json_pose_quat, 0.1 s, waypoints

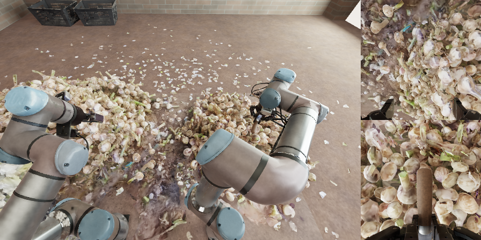R 485 -508 266, 0 0 -100, 51 86 0, 21. L 371 325 416, 49 -1 -87, 1 100 -1, 88. Camera -67 -54 964, 63 -2 -78, -2 -100 1
{"right": {"position": [0.485, -0.508, 0.266], "rotation": [0.001, 0.263, 0.965, -0.002], "gripper": 0.021}, "left": {"position": [0.371, 0.325, 0.416], "rotation": [0.252, 0.002, 0.968, -0.004], "gripper": 0.088}}

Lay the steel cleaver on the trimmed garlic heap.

{"right": {"position": [0.476, -0.589, 0.262], "rotation": [0.001, 0.300, 0.954, -0.002], "gripper": 0.000}}
